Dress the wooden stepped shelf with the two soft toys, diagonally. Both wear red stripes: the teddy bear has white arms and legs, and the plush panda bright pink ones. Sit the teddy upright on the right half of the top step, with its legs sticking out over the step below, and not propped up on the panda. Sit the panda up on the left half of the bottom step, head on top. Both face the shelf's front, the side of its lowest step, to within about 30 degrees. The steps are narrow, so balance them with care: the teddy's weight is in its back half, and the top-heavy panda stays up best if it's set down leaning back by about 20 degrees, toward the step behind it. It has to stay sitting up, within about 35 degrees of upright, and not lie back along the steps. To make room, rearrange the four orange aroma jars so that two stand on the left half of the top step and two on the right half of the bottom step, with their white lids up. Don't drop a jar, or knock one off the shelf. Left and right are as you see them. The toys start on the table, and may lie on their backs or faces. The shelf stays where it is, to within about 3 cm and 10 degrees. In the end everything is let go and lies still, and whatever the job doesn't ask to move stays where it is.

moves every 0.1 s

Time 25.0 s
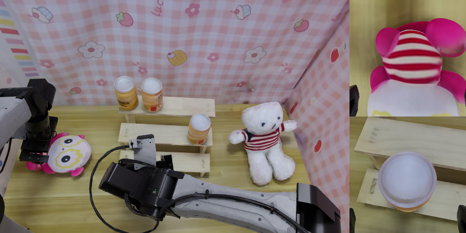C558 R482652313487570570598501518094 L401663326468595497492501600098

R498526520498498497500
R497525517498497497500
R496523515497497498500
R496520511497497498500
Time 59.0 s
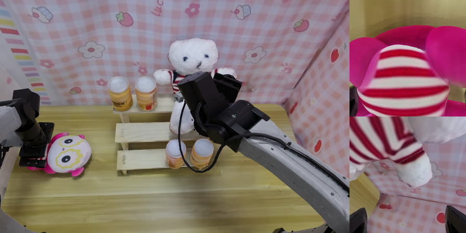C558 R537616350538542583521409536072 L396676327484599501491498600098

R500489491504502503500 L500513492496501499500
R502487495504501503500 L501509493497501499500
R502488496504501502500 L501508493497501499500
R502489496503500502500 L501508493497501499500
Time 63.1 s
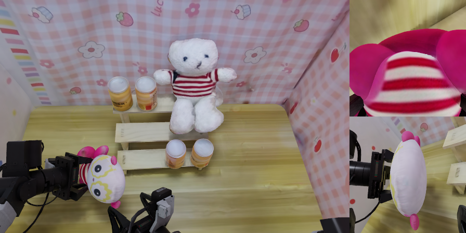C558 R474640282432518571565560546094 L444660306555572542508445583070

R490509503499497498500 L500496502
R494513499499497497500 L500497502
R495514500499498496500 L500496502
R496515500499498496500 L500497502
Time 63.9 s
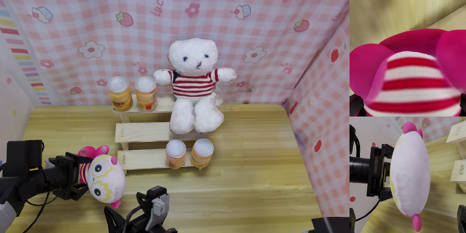C558 R472642282431520569564560547094 L445660306556572542508445583070

R500502501 L499498501
hold
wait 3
R495502509
R490503519500500498500
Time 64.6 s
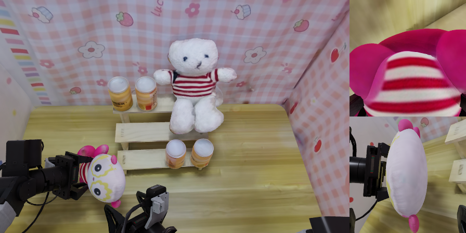C558 R471643284432521570566560546094 L445659306555572542508445583070

R483503524
R477501523
R476502519501497500500
R477503517501497500500
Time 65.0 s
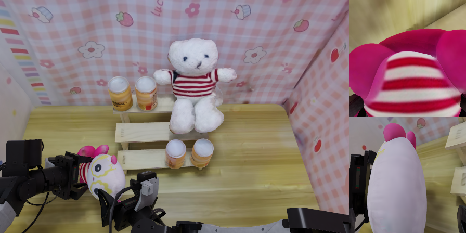C558 R465645293433523571567560544094 L445659306555572542508445583070

R481502513502497500500
R483500510502497500500
R489498505502497500500
R493496502
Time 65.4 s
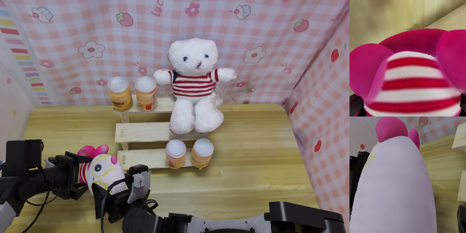C558 R461647296432523570566560545094 L445659306555572542508445583070

R496496500
R497496500
R497496500
R498496500
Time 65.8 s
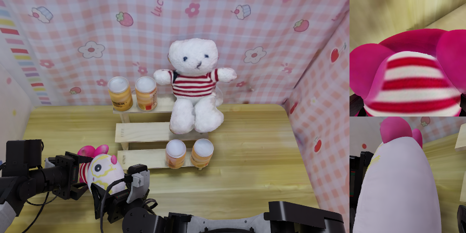C558 R460646296431522569566560546094 L445659306555572542508445583070

R498497500
hold
hold
hold
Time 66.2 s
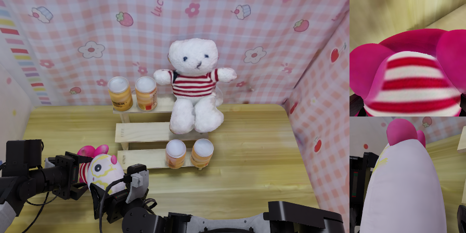C558 R460646296431522569565559547094 L445659306555572542508445583070

hold
R500500500500500500460
R500500500500500500460
R500500499500500500460
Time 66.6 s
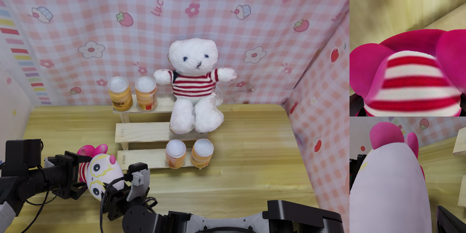C558 R460646298432522570567559546055 L444659307555572543508444583069

R499498497499499501460
R499498497499499501460 L501502499
R499498497499499501460
R499498497499499501460
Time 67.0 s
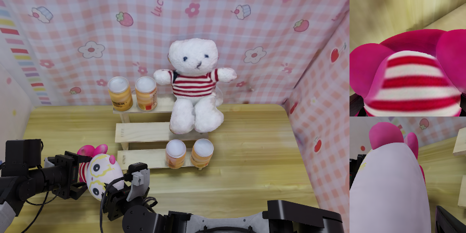C558 R460646297432522570567558546054 L444659307555572543508444583069

R499498497
R499498498
R499498498
R499498498
R499498498
R500498498
R500498498
R500498498
R500498498
R500498498
R500498499
R500499499
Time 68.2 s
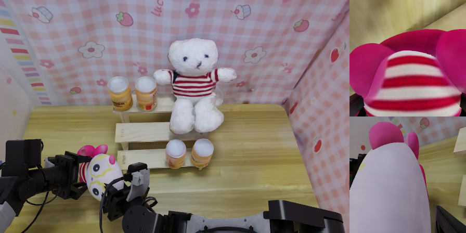C558 R460646297432522570567558546054 L444659306555572543508445583069

hold
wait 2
L500501500500500500529
L500501500500500500529
L500501499500500500524
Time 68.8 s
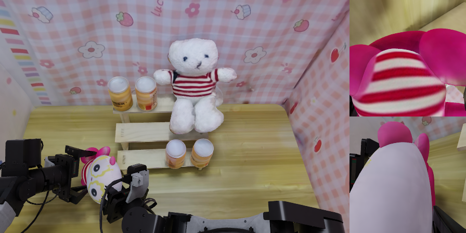C558 R460646296431522568565560546049 L445659307555571544508444582097

R502499504502502499460 L499503498
R502499504502502499460 L499503498
R502499504502502499460 L499502498
R502499503 L493492497500500500500
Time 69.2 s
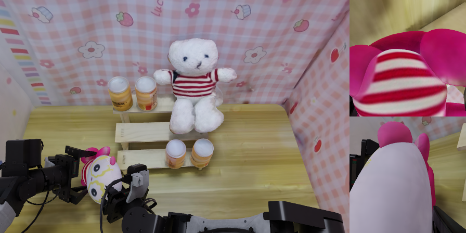C558 R459646296431522568565561546048 L444659306555571543508445583097

R502499503 L487481496502500501500
R502499503 L484472496505501501500
R502500503 L482463502510501502500
R502500503 L481460500510503502500
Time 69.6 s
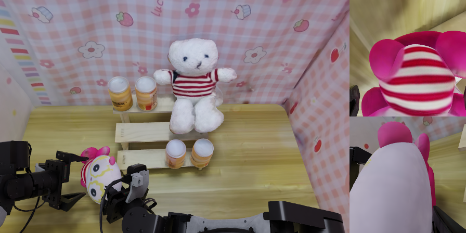C558 R459646296430522568565560547048 L440656301555574539505450587097

R502500503 L479460497508503502500
R505492505500496495490 L477458500511507506500
R507484507500490492490 L476458504513510509500
R507475509499480487490 L477460512516518518500
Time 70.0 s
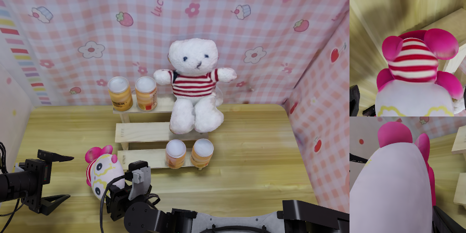C558 R463645298430528566568554549048 L433646298554574539509449585097

R505470511498473483490 L478463518518524526500
R503471509497465481490 L477465523520527533500
R501470505497459482490 L475468524519528536500
R501479502498455481490 L476469522518526535500
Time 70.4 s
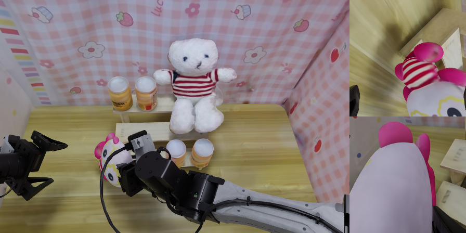C558 R469637306427551545567539563048 L428637305543581539543443570097

R501486501498452481490 L476471521517524534500
R503488500500449484490 L482478514513519527500
R504492502500448485490 L487484508510515521500
R506495503501449488490 L491489505506509514500
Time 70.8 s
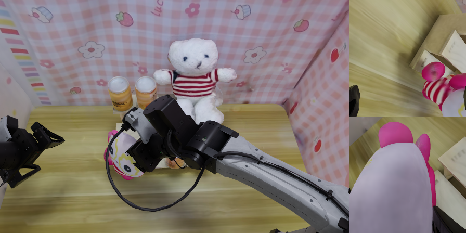C558 R475633311431571512544529585048 L424633308532585541566449555097

R505493506502450493490 L493489504505506509500
R503497509503455497490 L494489504504503507500
R501504512504461500490 L495488504504502505500
R497512514504471503490 L495488504504501505500
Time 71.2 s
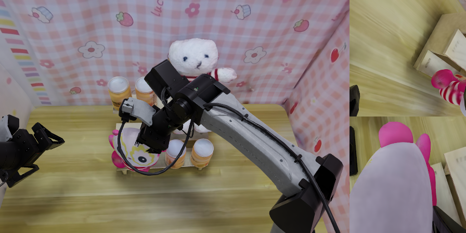C558 R479631315439578487511524597048 L424633308531586541569451552097

R495518516502480504490 L496488504504501505500
R495516509499488504490 L497491503503501504500
R496512502496493503490 L498495502502501502500
R496509499495496502490 L499498501
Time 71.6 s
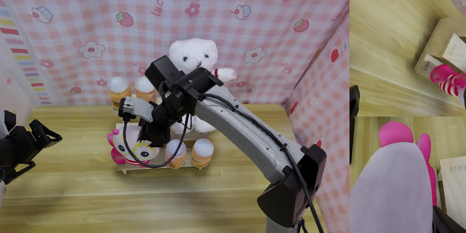C558 R478633319439578484498518598048 L423630309528586543572452550097

R496508499494497501490
R497509499493498501490
R497509499493499501490
R498509499494499501490
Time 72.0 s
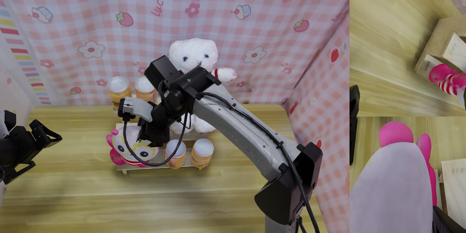C558 R478634319439577482496520598048 L423630309528586543572452550097

R499506498495500500490
R500503498497500500490
R500501498
hold
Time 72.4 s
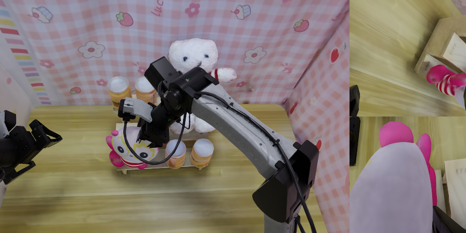C558 R477635318439576479496523597048 L423630309528586543572452550097

hold
hold
R500512504496501501490
R500523507492501503490
R500527510491501503490
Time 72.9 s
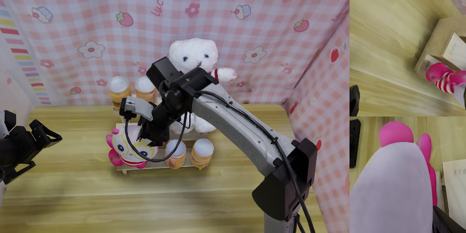C558 R477637320437574477496527596048 L423630309528586543572452550097

R500527508492500502490
R498515507496499502490
R497506508500499502490
R497505507
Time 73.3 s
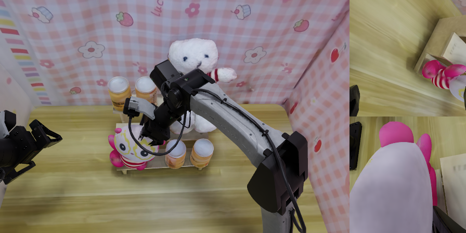C558 R477641322435571473496532595048 L423630309528586543572452550097

R497505505
R499504504
R499504504
R499505504
R499504504
R499504504
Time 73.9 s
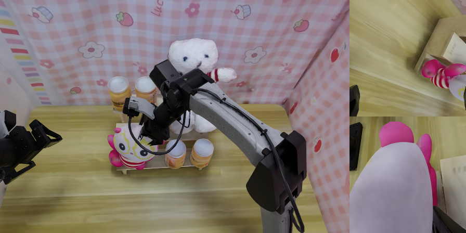C558 R477641322434570473495532595047 L423630309528586543572452550097

R499504504
R500504504
R500504503
R501504502
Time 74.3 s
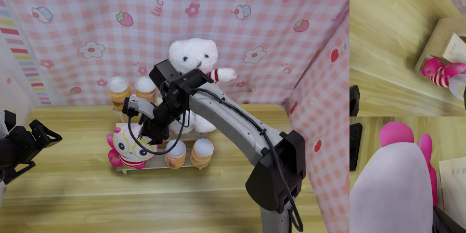C558 R476641323434570473495532595047 L423630309528586543572452550097

R501504502
R501504502
R501503502
R501503501
R501503501
R501503501
R501503501
R501503501
R501502501
R501502501
R501502501501500499540
R501502501501500499540
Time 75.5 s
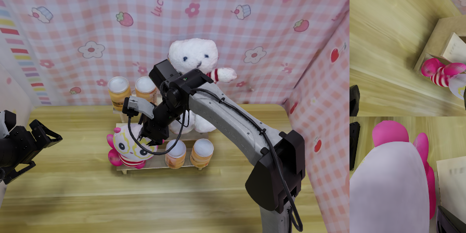C558 R477643324435572475496530595071 L423630309528586543572452550097

R501501500500500500538
R499492494498499503509
R498489493497499504500
R498489493497499504500
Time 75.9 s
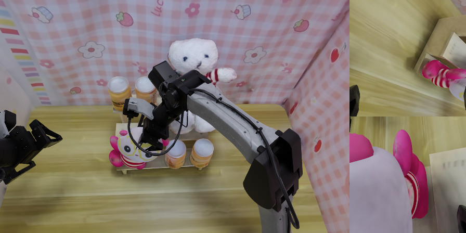C558 R477645325437574476497529596094 L423630309528586543572452550097

R498489493498499504500
R499490494498499503500
R505484497
R510478500
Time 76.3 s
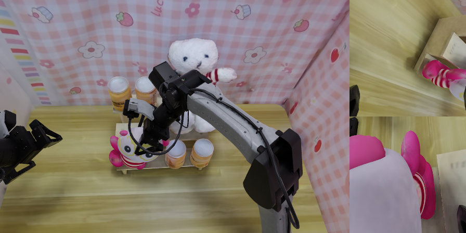C558 R478644323437572472496533594094 L423630309528586543572452550097

R513473506503500503500
R513472510505500504500
R517471509504500503500
R519465510505499503500
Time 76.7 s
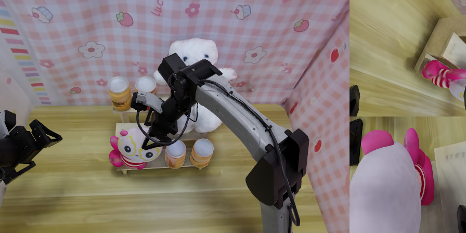C558 R484637325436572472497535594094 L423630309528586543572452550097

R522463512506498504500
R523465514507497505500
R519477514505496504500
R513489514504495503500
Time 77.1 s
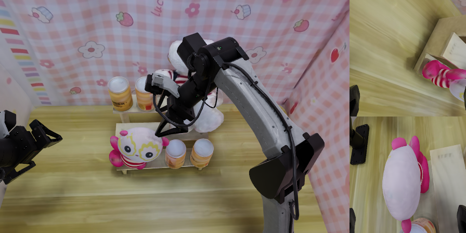C558 R492624328434570474495531595094 L423630309528586543572452550097

R505501511503496502500
R500506508502497501500
R499506504
R498506504
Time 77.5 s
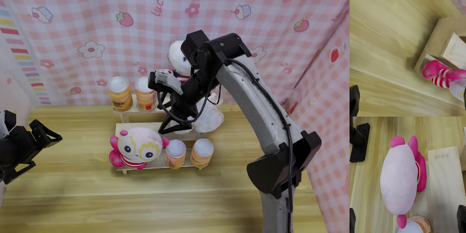C558 R493623329433570474493529596094 L423630309528586543572452550097

R498506504
R499506504
R499505503
R499503502
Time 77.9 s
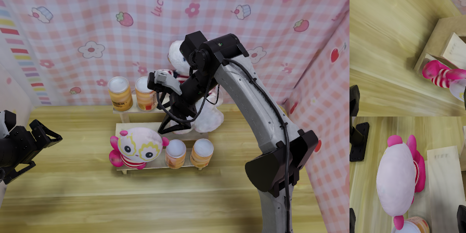C558 R493625330434570473492529595094 L423630309528586543572452550097

hold
hold
hold
hold
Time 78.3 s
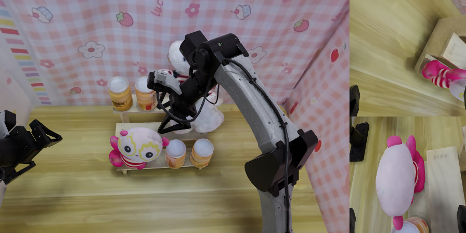C558 R493624330433570474492529595094 L423630309528586543572452550097

hold
hold
hold
hold
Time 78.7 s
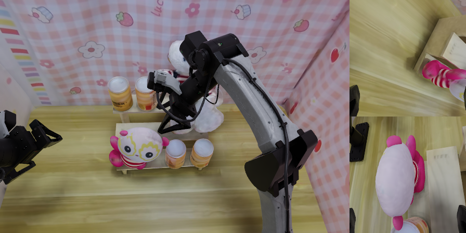C558 R493625330433570473492529595094 L423630309528586543572452550097

hold
hold
hold
hold
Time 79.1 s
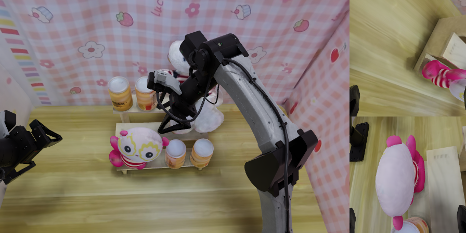C558 R493625330433570473492529595094 L423630309528586543572452550097

hold
hold
hold
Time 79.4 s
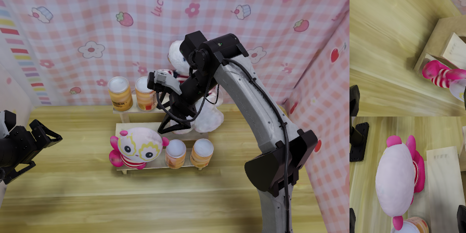C558 R493625330433570473492529595094 L423630309528586543572452550097

hold
hold
hold
hold
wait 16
done
